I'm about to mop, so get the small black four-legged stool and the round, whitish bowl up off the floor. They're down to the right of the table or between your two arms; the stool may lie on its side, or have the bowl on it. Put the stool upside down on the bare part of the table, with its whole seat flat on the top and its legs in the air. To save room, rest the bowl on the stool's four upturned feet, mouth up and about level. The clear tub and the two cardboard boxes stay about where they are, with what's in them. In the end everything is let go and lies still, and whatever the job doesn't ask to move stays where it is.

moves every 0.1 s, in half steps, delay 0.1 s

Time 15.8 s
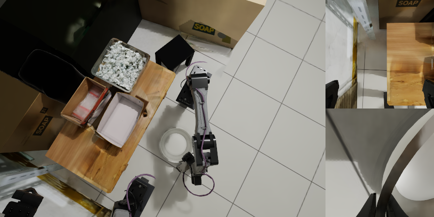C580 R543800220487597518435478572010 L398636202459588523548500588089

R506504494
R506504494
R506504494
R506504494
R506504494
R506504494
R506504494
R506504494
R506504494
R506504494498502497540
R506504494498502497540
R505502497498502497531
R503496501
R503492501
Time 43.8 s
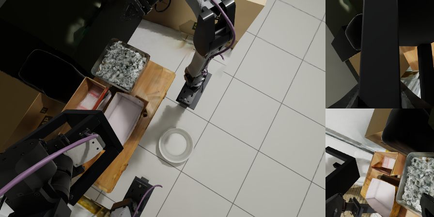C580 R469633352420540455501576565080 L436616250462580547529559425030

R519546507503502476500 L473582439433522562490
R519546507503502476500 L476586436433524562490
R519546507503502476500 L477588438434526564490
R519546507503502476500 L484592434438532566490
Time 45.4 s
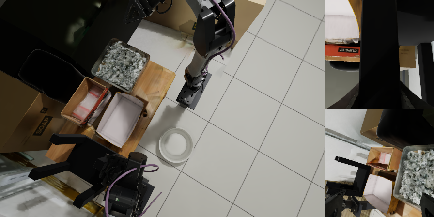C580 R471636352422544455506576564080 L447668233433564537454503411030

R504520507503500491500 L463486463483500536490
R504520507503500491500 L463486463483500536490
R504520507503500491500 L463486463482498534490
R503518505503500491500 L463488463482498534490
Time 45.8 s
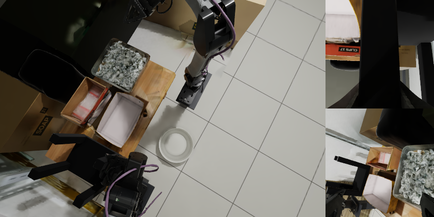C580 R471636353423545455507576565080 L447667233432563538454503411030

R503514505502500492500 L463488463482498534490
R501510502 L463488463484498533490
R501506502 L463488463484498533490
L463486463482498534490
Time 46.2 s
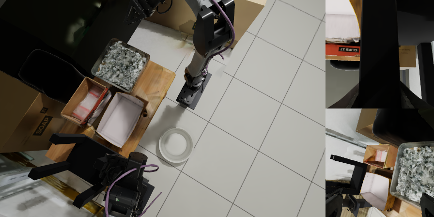C580 R472638353424548456509575566080 L447667233432563538454503411030

L463488463482498534490
L463488463482498534490
L462498468485498534490
L462510473486498533490
L457528476486498536490
L457542479484500537490
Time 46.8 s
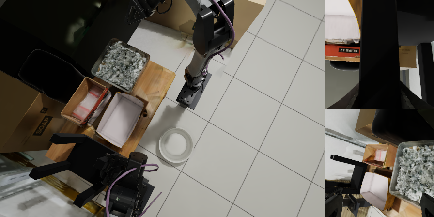C580 R472639353425549456510575565080 L447669233432563538454504411030

L455542480484500537490
L455538480486498536490
L459528479487498535490
L463524477488498532490
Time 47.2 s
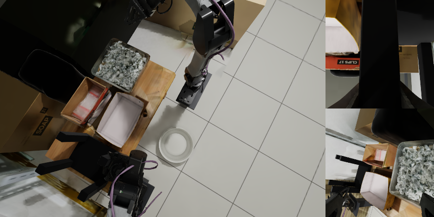C580 R472639353425549456510575565080 L446679234432562538452501412030

L470528470484498526490
L474534465482500520490
L479536461480500513490
L484540458480498509490
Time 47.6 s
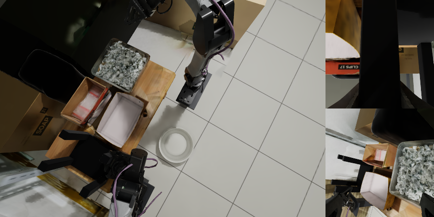C580 R472639353425549456510575565080 L446682236430560539451499413030

L484538458480498506490
L484538458480498506490
L484538458480498506540
L484538455480498506540
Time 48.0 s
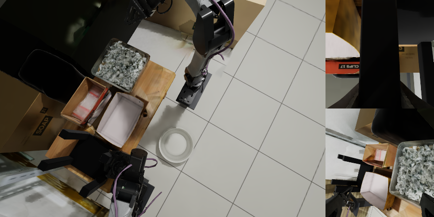C580 R472639353425549456510575565080 L446682236430559540450499413032

L484538455478498507540
L486534454477498506513
L485532452476498507508
L484532451476498507500
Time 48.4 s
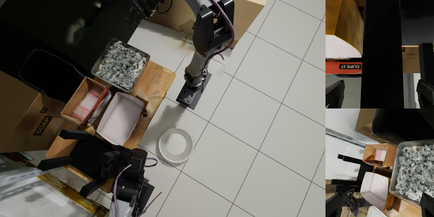C580 R472639353425549456510575565080 L446683236430559540450501413078

L485532452476498507500
L485532452476498507500
L485532452476498507500
L492524450477498506500
L503516447477498506500
L524494443480498506500
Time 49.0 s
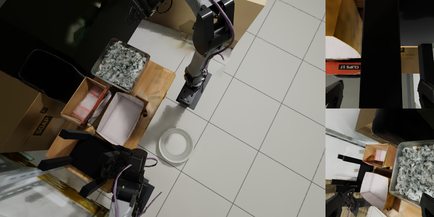C580 R472639353425549456510575566080 L446683236430559540451500413079

L539470440483496507500
L546460443491490504500
L540464437492484503500
L539488433493476500500
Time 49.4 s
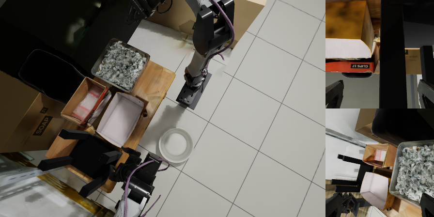C580 R472639353425549456510575566080 L457680234434562542448502415079

L543506432494470494500
L549530438499462488500
L552542441503454483500
L558566451510446476500
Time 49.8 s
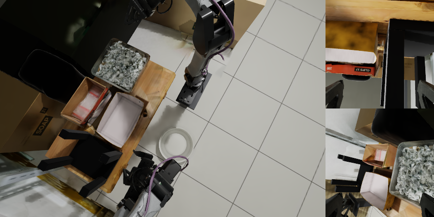C580 R472639353425549456510575566080 L470682230436566538455508411079

L566584458516442470500
L569604463519440463495
L574614467524440457495
L579618471526440453494
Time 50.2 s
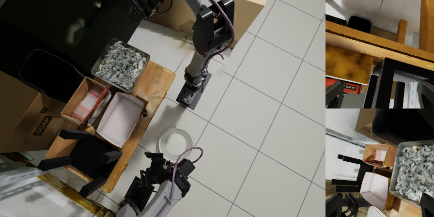C580 R472639353425549456510575566080 L483696227440574530480522405076

L582622471527442450500
L587626475525442454500
L590628480524442457500
L592632486523444465500
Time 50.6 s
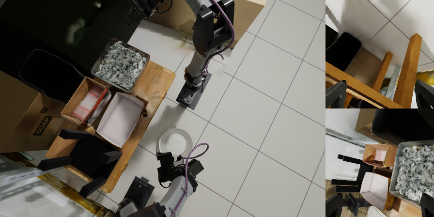C580 R472639353425549456510575566080 L498715226453584528511537408072

L596632493523448470500
L590634494523450473495
L576636492520452477495
L563638486520452479500
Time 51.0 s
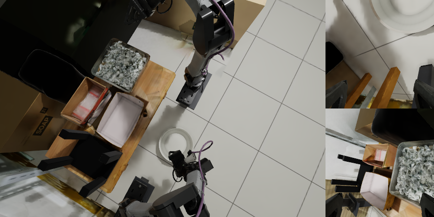C580 R472639353425549456510575566080 L516738227463588529539543419069

L556642484520452479500
L564638483521452474500
L571634483523450465500
L580614489522448458495
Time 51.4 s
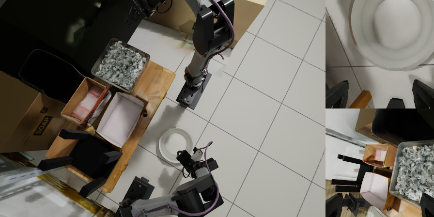C580 R472639353425549456510575566080 L531761227472590533562543435068

L584600492522448454495
L569580492518452459500
L552570491516458463500
L521554488510468476500
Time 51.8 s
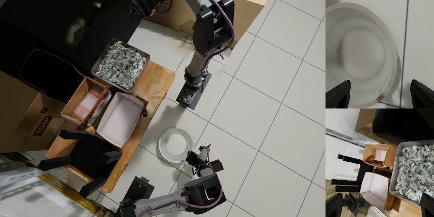C580 R472639353425549456510575566080 L550777227491591540585528456063

L499544488507476488500
L478528489503484501500
L467518491500490507500
L456514489499496513500
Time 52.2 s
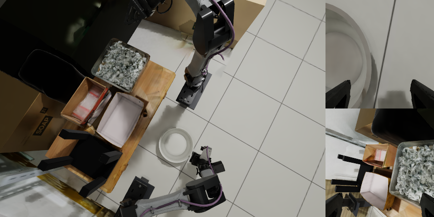C580 R472639353425549456510575566080 L557782227500591542593516467063

L453514488498498516500
L451514488498498518500
L447514485499498520500
L447514485499500520500
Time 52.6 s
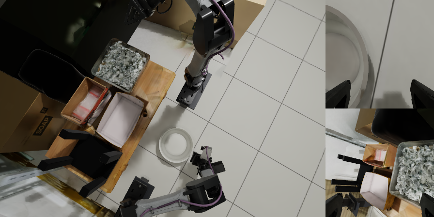C580 R472639353425549456510575566080 L558782228502590543594514468063

L447514485499500520500
L447514485499500520500
L447514485497500521500
L447514485497500521500
L447514485497500521500
L447514485499500520500
L447514485499500520500
L449514486499500520500
L449514486499500520500
L448514487499500520500
L451514488498500518500
L451514488498500518500
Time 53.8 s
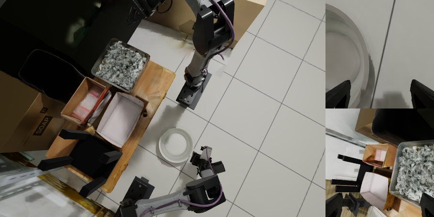C580 R472639353425549456510575566080 L558782227501590543594514469063

L451514488498500518500
L451514488498500518500
L451514488498500518500
L453514488498500518500
L464510490499500513500
L481504493498500508500
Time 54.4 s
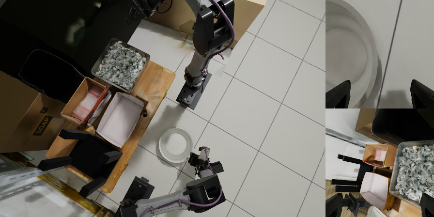C580 R472639353425549456510575566080 L553783226496590542593519469063

L493498497
hold
hold
hold
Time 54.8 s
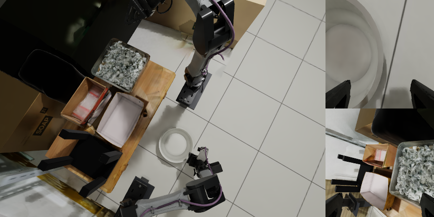C580 R472639353425549456510575566080 L551784226493591542593521469063

hold
L503498501
L504498502
L506498501
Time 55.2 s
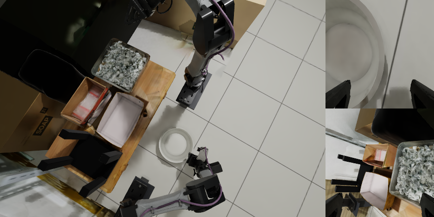C580 R472639353425549456510575566080 L551784226493591542592522469063

L504510509
L504524517
L503548529
L500564536
L496568544
L497564546
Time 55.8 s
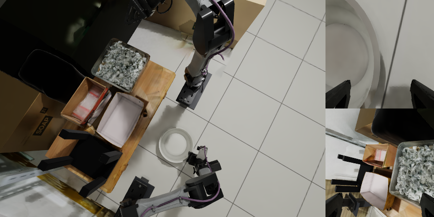C580 R472639353425549456510575566080 L551791228492591542592522469063

L504550538
L511540534502504496500
L512526525502504496500
L510518522502504496500
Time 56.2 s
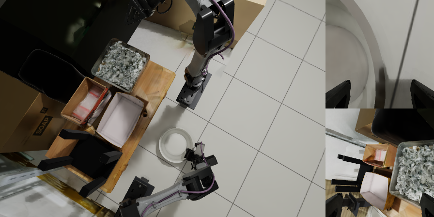C580 R472639353425549456510575566080 L550800232492590542592523469063

L508508519
L508504516
L508500516
L507500514
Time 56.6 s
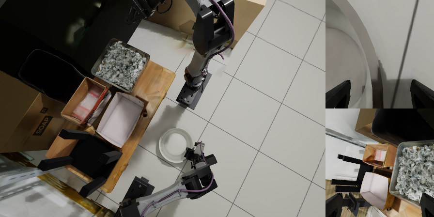C580 R472639353425549456510575566080 L550802233492590542592523468063

L507500514
L506500513
L506500513
L506500513
L506500513
L506500513
L506500513
L504502509
L503502505
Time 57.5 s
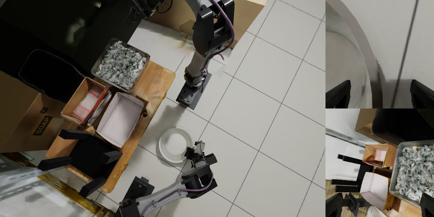C580 R472639353425549456510575566080 L551801234493590542592522468063

hold
hold
hold
L500500500499500498460
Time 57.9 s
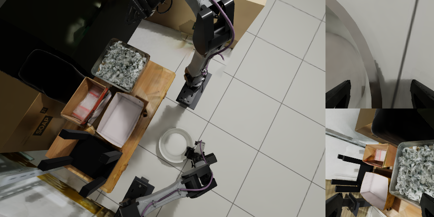C580 R472639353425549456510575566080 L551802234494590543592522468063

L503500501499500498460
L500500500499500498460
L499500498498500501475
L499500498498500501486
